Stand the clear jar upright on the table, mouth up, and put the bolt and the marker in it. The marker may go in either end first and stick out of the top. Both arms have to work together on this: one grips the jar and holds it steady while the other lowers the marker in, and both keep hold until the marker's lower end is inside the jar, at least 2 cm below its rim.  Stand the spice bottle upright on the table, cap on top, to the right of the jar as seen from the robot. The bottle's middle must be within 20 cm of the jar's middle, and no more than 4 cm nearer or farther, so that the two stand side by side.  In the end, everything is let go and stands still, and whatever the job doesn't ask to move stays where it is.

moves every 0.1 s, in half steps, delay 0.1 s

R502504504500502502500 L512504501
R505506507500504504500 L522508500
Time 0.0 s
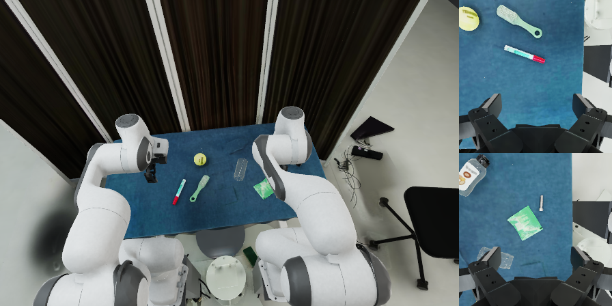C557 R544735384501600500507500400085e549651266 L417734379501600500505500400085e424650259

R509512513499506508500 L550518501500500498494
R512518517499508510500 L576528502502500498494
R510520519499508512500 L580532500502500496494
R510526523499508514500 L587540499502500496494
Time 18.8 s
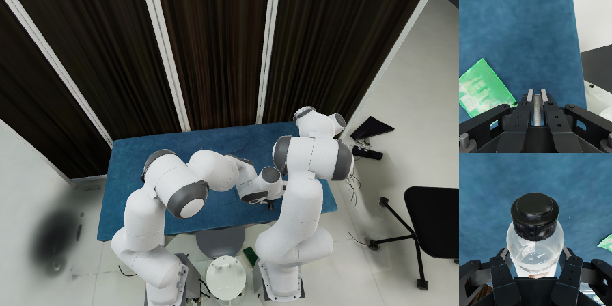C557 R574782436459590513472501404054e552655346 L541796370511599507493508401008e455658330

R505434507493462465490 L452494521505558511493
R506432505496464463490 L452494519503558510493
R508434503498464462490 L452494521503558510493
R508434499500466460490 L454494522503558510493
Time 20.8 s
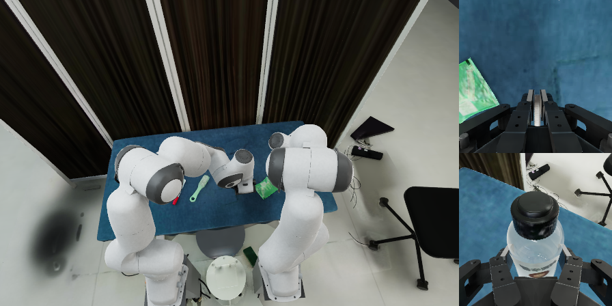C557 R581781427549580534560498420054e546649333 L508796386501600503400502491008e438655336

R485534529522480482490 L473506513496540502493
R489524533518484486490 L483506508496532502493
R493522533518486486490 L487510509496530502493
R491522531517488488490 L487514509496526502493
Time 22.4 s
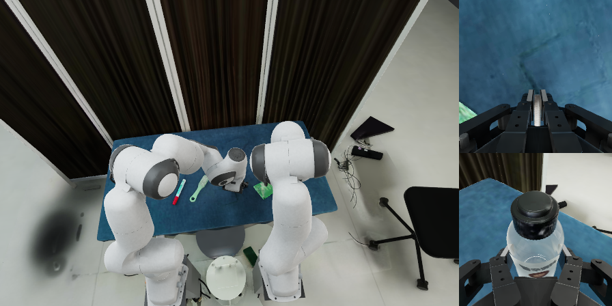C557 R580791429555562556573498431054e536655343 L500799388498600502403498523008e434656338

R495508514 L509512511496504496493
R499506508 L511510511
R502502504 L509506507
L508502505
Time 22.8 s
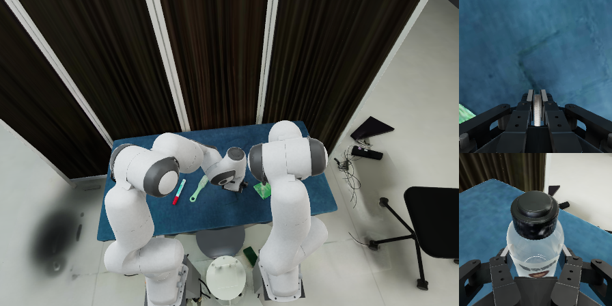C557 R579792431554561558573500431054e535656345 L500801389500600500403500524008e434657340

L504498500
R500496498 L500496498
R500496496 L498494498
R500496496 L498494498
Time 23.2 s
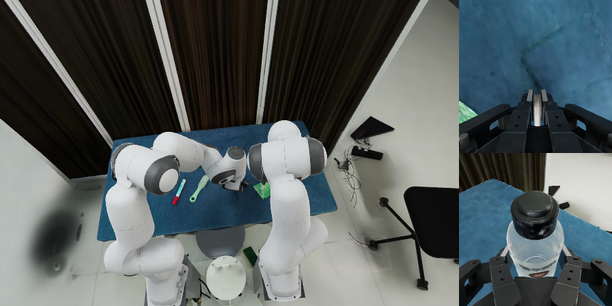C557 R580792431555561558573500431054e534656346 L501802390501600500403501525008e433658341

R500496498 L498494498
R498496498 L498496498
R498496498 L498496498
R498496498 L498496498
R498496498 L498496496
R498496498 L498496496
R498496498 L498496498
R498498498 L498496498
R498498496 L498496496
R498500496 L498498496
R500500496 L497500494
R500500496 L496500496
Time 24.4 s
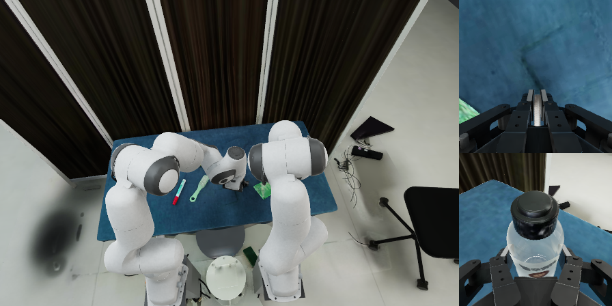C557 R580792431554561558573500431054e535656345 L501801390501600500403501525008e433658341

R500500496 L498500496
R500500496
R500500496
hold
hold
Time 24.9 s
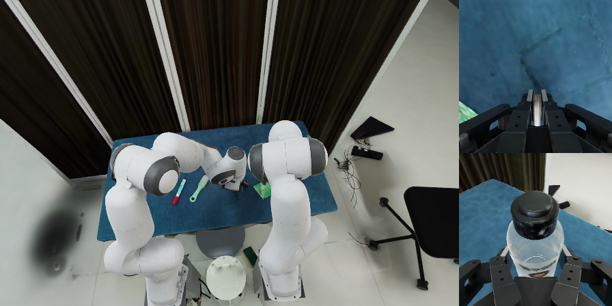C557 R580792431554561558573500431054e535656345 L501801390500600500403500525008e434657341

hold
hold
hold
hold
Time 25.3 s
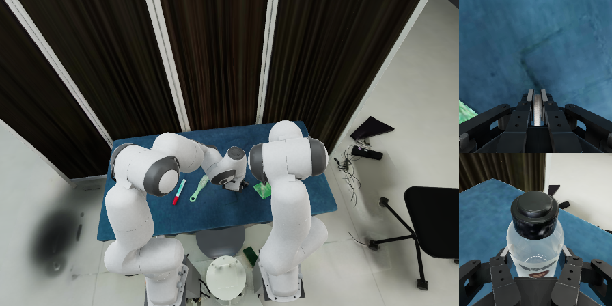C557 R580792431554561557573500432054e535656345 L501801390500600500403500524008e434657341

R500502500 L503506512
R500504500 L508512523
R500506500 L510514537
R500508500 L514516546
R500510500 L515520548
R500512500 L516524542
R498512502 L513528535
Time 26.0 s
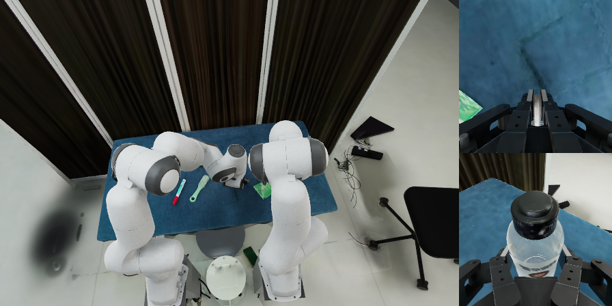C557 R580792430554562557573500432054e535656345 L502800394501600502403500523008e434658341

R498514502 L511528531
R498516502 L509526531
R498520502 L509524533
R498518502 L507522529
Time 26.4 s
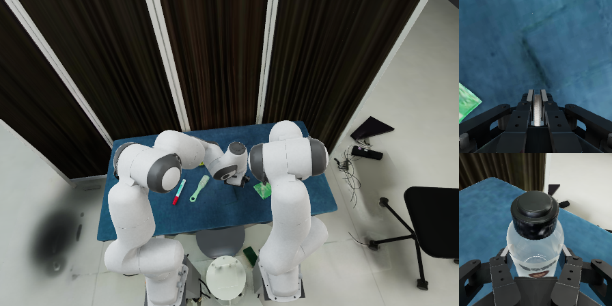C557 R579793430554562557573499432054e535656345 L503801396501600501403501523008e434660343

R500518504 L507520527
R500520504 L506520525
R499518506 L504520522
R499518506 L504522520
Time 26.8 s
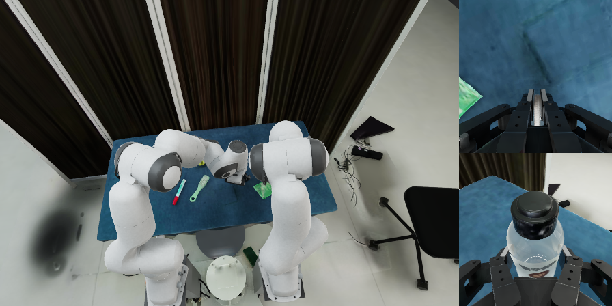C557 R579793430554562557573499432054e535656345 L504801398501600501403501523008e434660345

R499518506 L502522516
R501518506 L502522516
R501518506 L503522514
R501516506 L502520516
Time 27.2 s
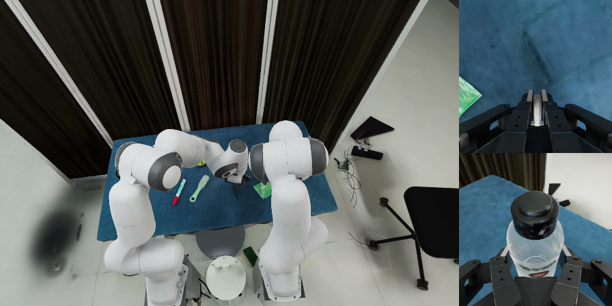C557 R579793429554562557573499432054e535656345 L504801399501600501403501523008e434661345

R501512506 L503520514
R501508508 L503516512
R501506508 L501510506
R499506506
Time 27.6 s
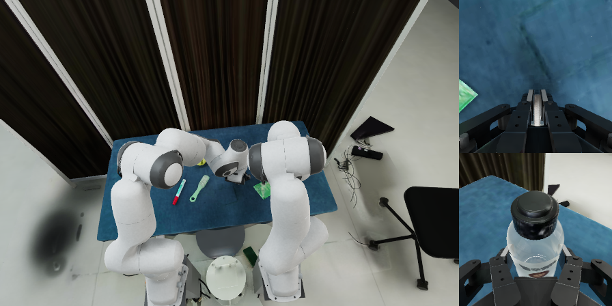C557 R579795430554561558573500431054e534657346 L504804400500600500403501524008e435663348

R500506504 L500496500
R498504502 L498492498
R498506500 L498490498
R498506498 L496492498
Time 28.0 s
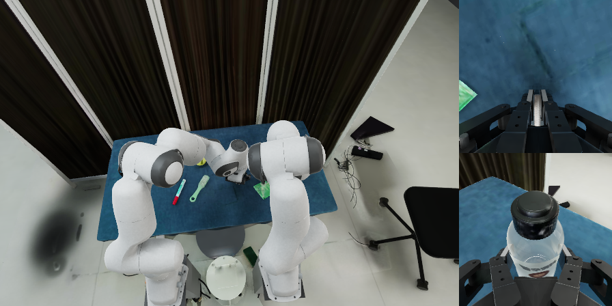C557 R579795431555560558573500431054e534657347 L504805401501600499403501525008e435664349

R498504498 L496492498
R498504498 L496492498
R498504498 L496492498
R498504498 L496494498
R498504498 L496496496
R498504498 L497498494
R498504498 L497500494
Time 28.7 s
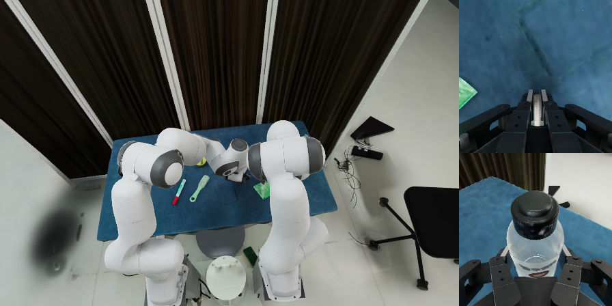C557 R579795431555560558573500431054e534657347 L504803401500600500403500525008e435663348

R498504498 L499502494
R498504498 L500502496
R498504498
R498504498
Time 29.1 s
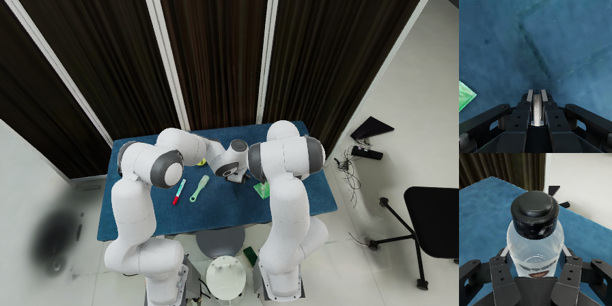C557 R579795431555560558573500431054e534657347 L504804401500600500403500525008e435663348

R498504498
R498504498
R498504498498500502531 L502500500500498498516
R498504498498500502531 L502500500500498498516
R498504498498500502531 L502500500500498498516
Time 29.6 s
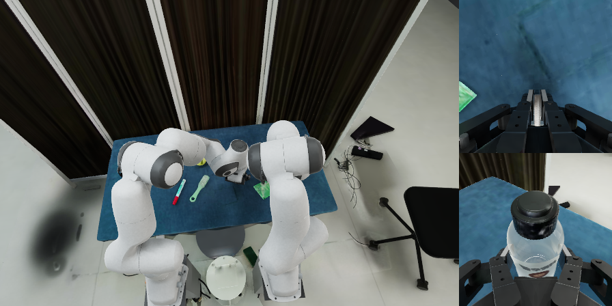C557 R579795431555560558573500431057e534657347 L504804400500600500403500525012e435663348

R498504498498500502525 L502500500500498498507
R498498500500500502512
R498494502
R498492502
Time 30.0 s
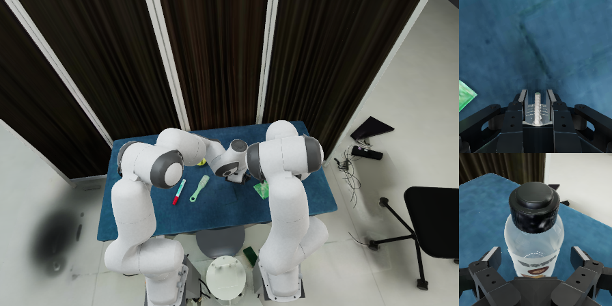C557 R579796430555561557573499432085e533658348 L504804401500600500403500524024e435663348

R498492500
R500492498
R500492498
R500492498
R500492498
R493484491 L496488500
R487476487 L496476498500500502500
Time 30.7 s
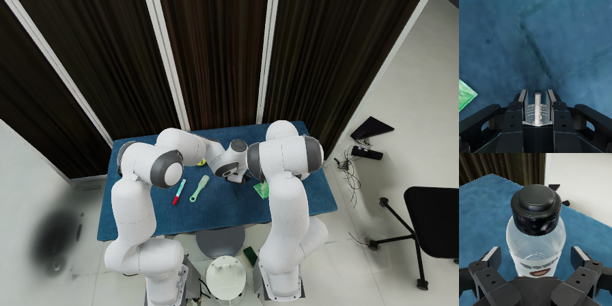C557 R579796431554561557573500431085e534658348 L504804401501600500403500524024e435663347

R467458471498498502500 L477450494495502506500
R446440452494496501500 L459428492493502511500
R428436441490494503500 L432426493490504517500
R414436437485492505500 L414430497488506521500
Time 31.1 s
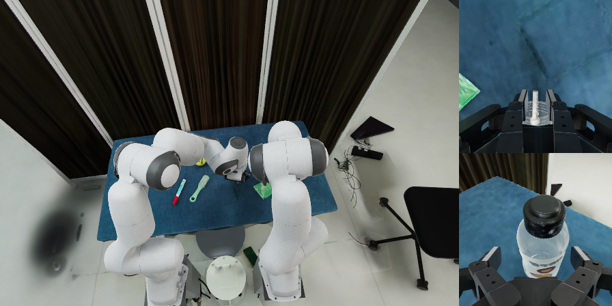C557 R575791430553562558574501432085e536654343 L502798400499600498403500523024e433660345

R412442435483490506500 L404440498486506521500
R439462446488494503500 L430460495488506515500
R439476450485492505500 L430474497485506513508
R432486453481490504500 L426484497483506512508
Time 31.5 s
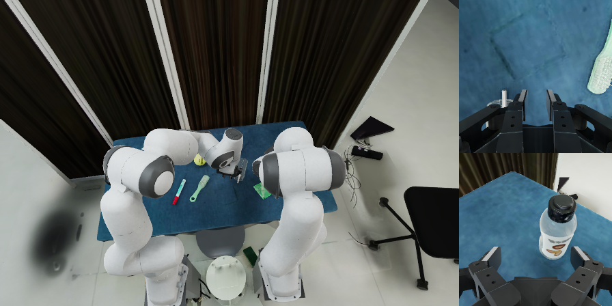C557 R563783425547567558577501436085e542648330 L489790401490599494403492523024e430655338

R418492454477486506500 L416486500479506512507
R432494461481488504500 L432488501481506508500
R425496464483486504500 L429486507481506508507
R421500462483484504500 L425486511479504508507
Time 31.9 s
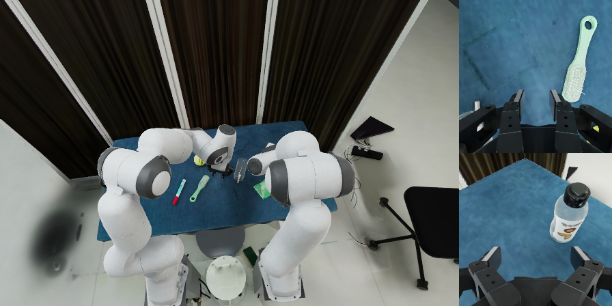C557 R553780422541573555581499441085e545646324 L478789401484598487404488525032e428654336

R409504461481482506500 L416484514477504508506
R427504465484486502500 L434486514480504504500
R427506467484484502500 L432486515478504502506
R423508466484482502500 L428488513476504500506
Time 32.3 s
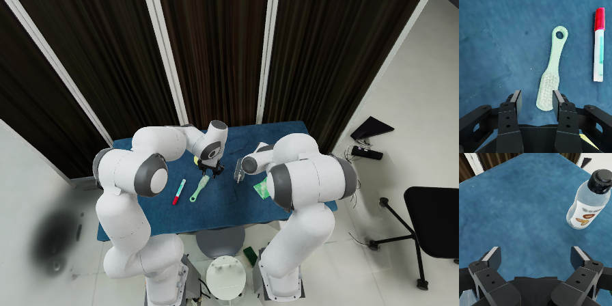C557 R541779420533577554586499448085e545645322 L465788402480596479404486526038e425654336

R413510465481480504500 L418490514474504499506
R431510467486484503500 L436492514478504498500
R427512469486482503500 L436498516476502496500
R423514470486480503500 L434502516475502493500
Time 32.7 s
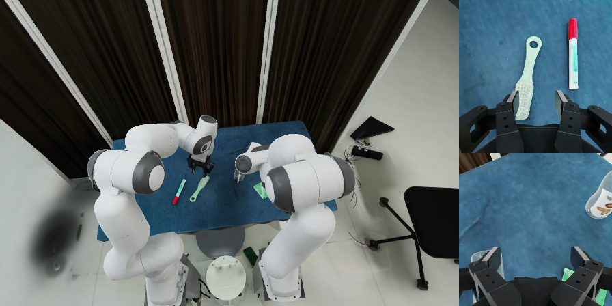C557 R529780418526581553590499457085e544645321 L453786403478593471405486527044e422654337

R418516472486480503500 L432506515473502491500
R432516475488482501500 L444510517477502490500
R442522480490484501500 L454516516479500488500
R453528485490486499500 L465518511479500488500
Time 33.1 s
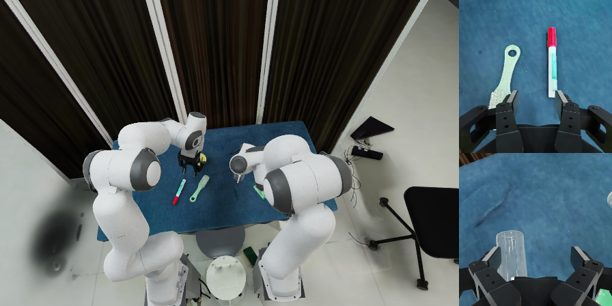C557 R518780416518584552594501466085e543645321 L441786404480591464405490528044e419655338

R461532490490488499500 L473518509481502490500
R467534493490490497500 L477516510483502490500
R470534495490490497500 L483514510485502490500
R472534497492492495500 L487512511487502493500
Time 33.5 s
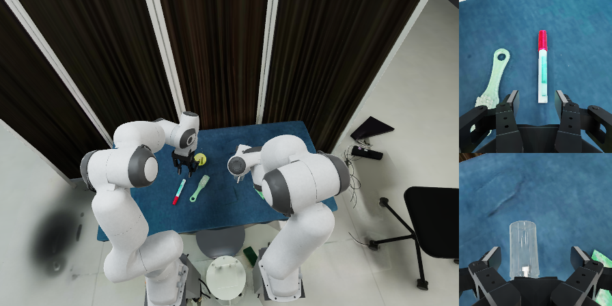C557 R512781414513585551596503471085e542645322 L436788404482589459404494528044e416657341

R480532498492494495500 L493508509489502493500
R482532500492494495500 L495510508489502493500
R484534500492494495500 L493512507489502493500
R482536500494494495500 L491514507489502493500
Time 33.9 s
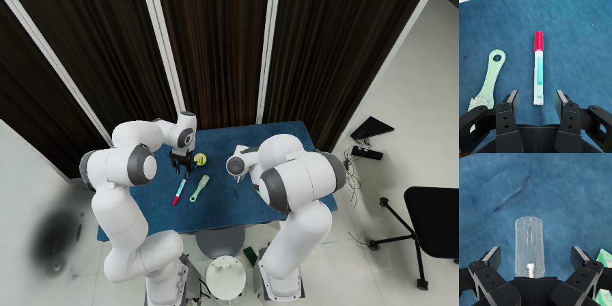C557 R509782414511585551597503474085e540646323 L433789404483589457404496528044e415658342

R484536500494494495500 L493514507489502493500
R488532501494496495500 L497512508489502493500
R492528501497496494500 L501510508491504493500
R494526501497498494500 L503506510491504493500
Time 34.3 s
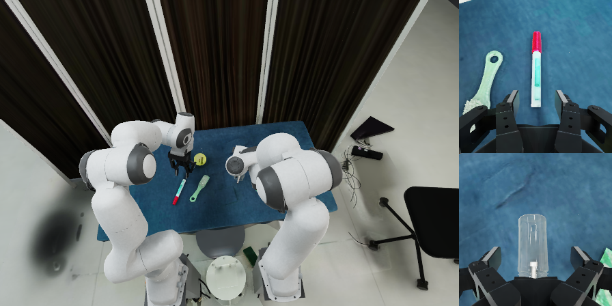C557 R508783414510586550597503475085e538646325 L432791404484588455404497527044e414659343

R494524499497498494500 L503504510492504495500
R494522499496498496500 L503504510492502495500
R496520500 L503504508492502495500
R498514500 L503504508492502495500
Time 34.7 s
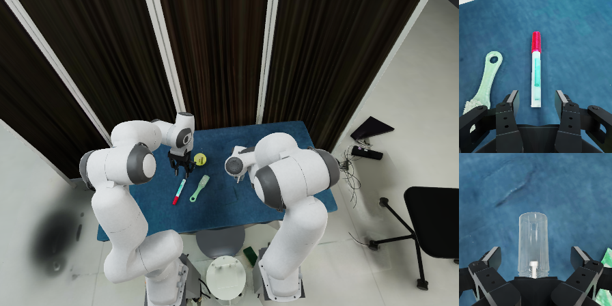C557 R507785414511586549597502476085e537647326 L432791404485588455404498528044e414659344

R500508502 L503506506494502497500
L504504504
L504502502
R500496498
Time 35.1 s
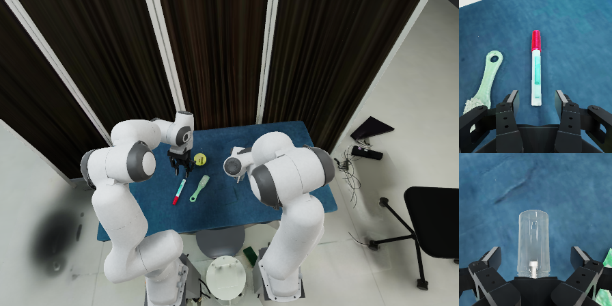C557 R507787414512586549597500477085e535648328 L432792405486587452404501529044e413661346

R502496496 L502496498
R502496496 L500494498
R502496496 L498494498
R502496496 L496494498
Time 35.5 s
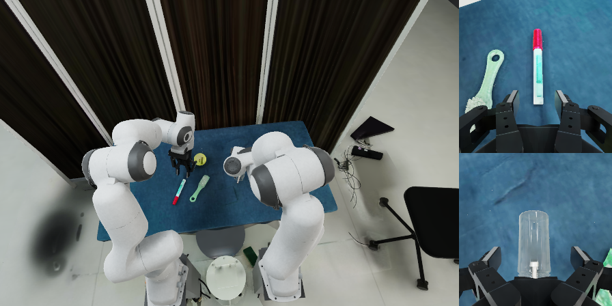C557 R507787415512587549597500476085e535648328 L433792405486586452404501529044e413662347

R502496496 L496494498
R500496496 L496494498
R500496496 L496494498
R500496496 L498496496
R500496496 L498498496
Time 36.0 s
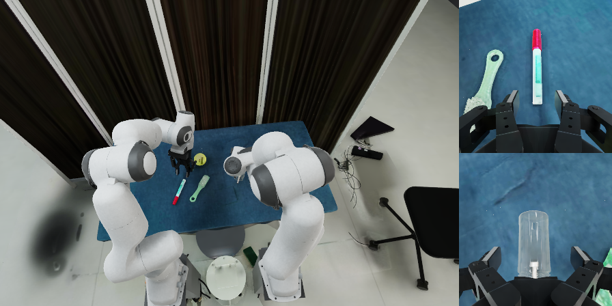C557 R507787415512587549597500476085e535648328 L432792405486587452404500529044e413661346

R500496496 L500500496
R500498496 L501502494
R502498496 L501502494
R503500494 L501502494
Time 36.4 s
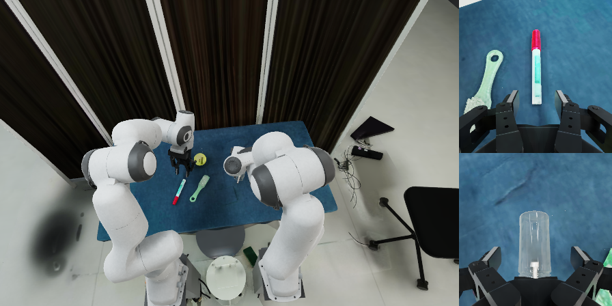C557 R507787415511587549597501476085e535647328 L432791405485587452404500529044e413661346

R502500496
hold
hold
hold
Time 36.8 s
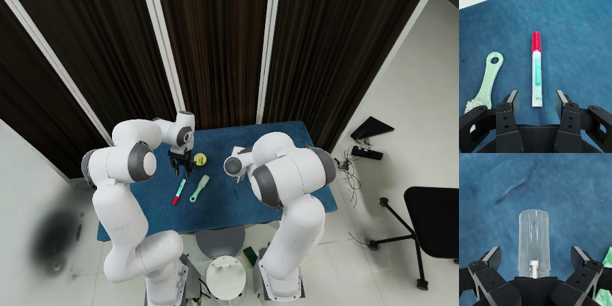C557 R507787414511587549597501477085e535647327 L432791404485586452404500529044e413661346

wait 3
R502514504 L500516500
R499528508 L498528496
R499548514 L497544494
R498564518 L495554491
R497572526 L495556493
R495572532 L496554498
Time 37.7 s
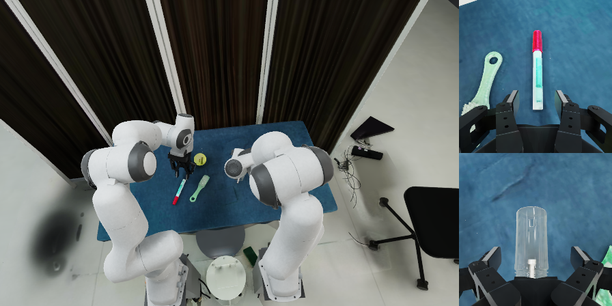C557 R508789413512586549597500477085e534648329 L432795403486587452404501529044e413661346

R493566533 L496550502
R491552529 L495540506
R489544527 L493534507
R490540523 L493532507
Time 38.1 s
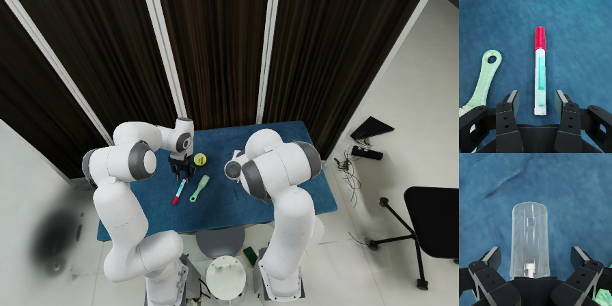C557 R508796415513586549597499476085e528652335 L432799401488587451404502528044e413663348

R490538521 L491532509
R490540521 L491532507
R490540519 L491534507
R490536519 L491532507
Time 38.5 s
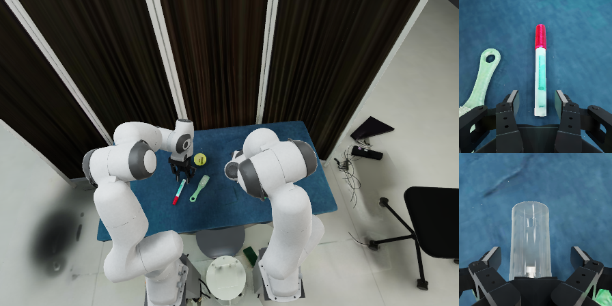C557 R508798416513586549597499476085e526653337 L432801401488587451404502527044e412663348

R490530517 L493530509
R490526515 L493526509
R490524515 L493522511
R491522513 L493520511
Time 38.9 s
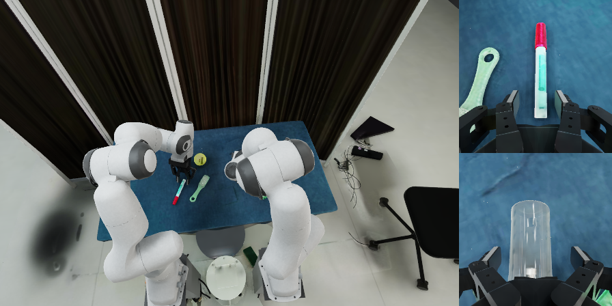C557 R508799417513586549597499476085e525654338 L432802400488586451404502527044e412664349

R491522513 L493520511
R495518510 L493520511
R495512506 L495518510
R498504502 L497514508
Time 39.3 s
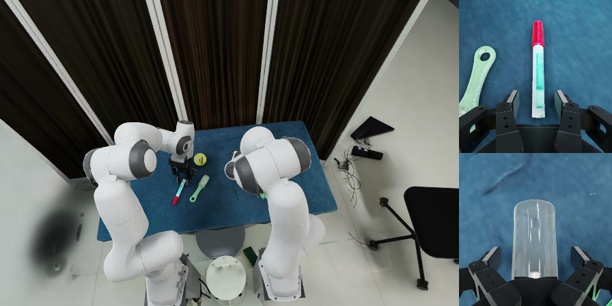C557 R507802418512587548597500477085e524656341 L431804400486587452404500529044e412664350

R500496500 L499508508
R500492498 L499502510
R502490498 L499498508
R502490498 L500494504
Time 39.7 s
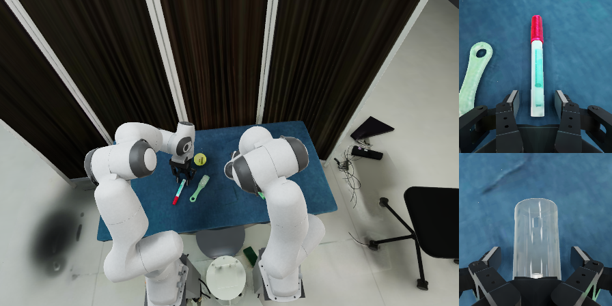C557 R507803419512587548597500477085e523657342 L431806401486587452404500529044e411666351

R502490498 L500494500
R502490498 L500496496
R502490498 L499496494
R502492496 L499496494
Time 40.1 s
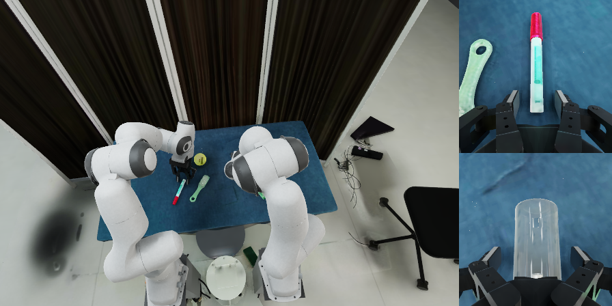C557 R507803419511587548597500477085e523657342 L431805402486587453404500529044e411666351

R502494496 L499496494
R505498494 L499496494
R505500492 L498496496
R507502493 L498496496
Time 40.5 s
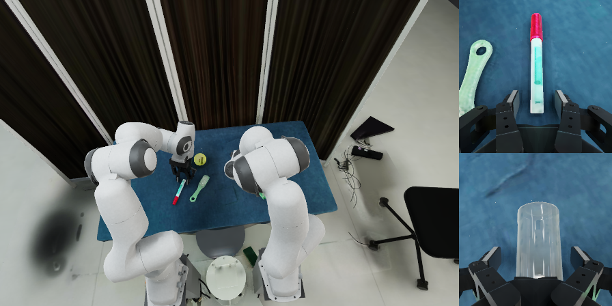C557 R507802419511587549597501476085e523657342 L431805402486587452404500529044e412666351

R505500494 L498496498
R504500498
hold
hold
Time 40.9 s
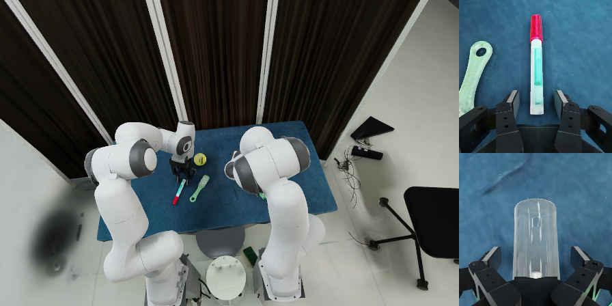C557 R507802418511587548597501476085e524656341 L431805402485587452404500529044e412666351

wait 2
R500500500500498498460
R500500500500498498460
R500500500500498498460
R500500500500498498460
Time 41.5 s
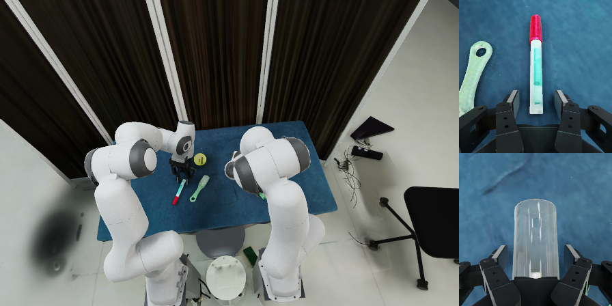C557 R507802418511587548597500477061e524656341 L431805402485587452404500529044e412666351

R500500500500500500460
R500502500500500500460
R500500500500500500460
R500500502502500500460
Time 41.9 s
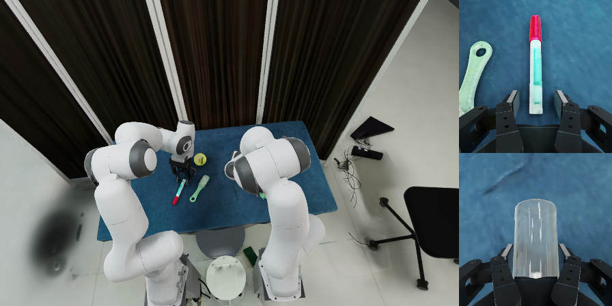C557 R507802418511587548597500477052e524656341 L431805402485587452404500529044e412666351

hold
hold
hold
hold
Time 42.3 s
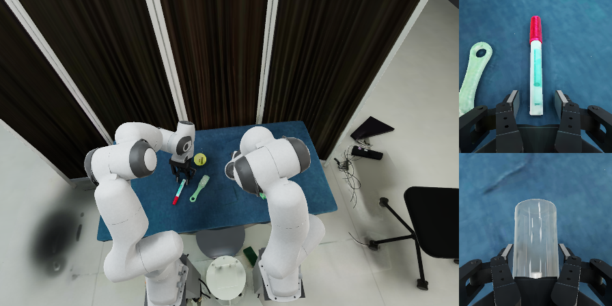C557 R508802418511587549598500478052e524656341 L431805401485586452404500529044e412666351

R498494502500506502490
R498486502498508502490
R498474500496518502490
R500462498492524501490
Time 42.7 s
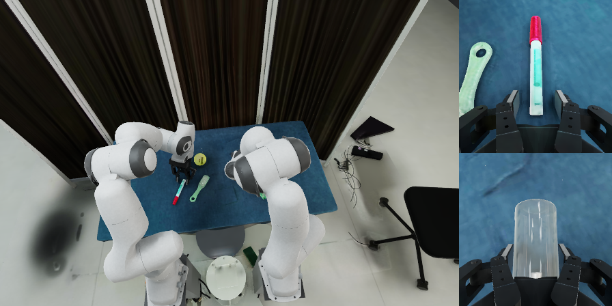C557 R507802419512587548597501475052e524656341 L431805402485586452404500529044e412666351

R505456494490534501490
R507454489485542505490
R508458485483546506490
R508462485481546510490
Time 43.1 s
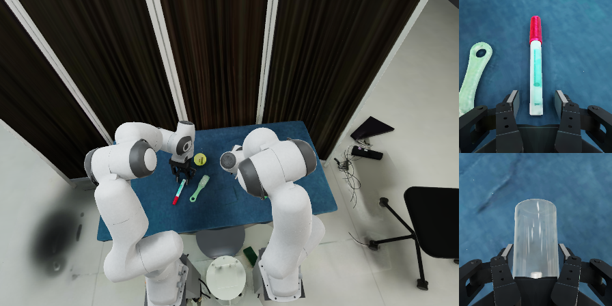C557 R508796420519589541590501456052e527653337 L431805401485587452404500529044e412666351

R511468487481546512490
R515470491480546516490
R520474496480546518490
R520476498480546520490
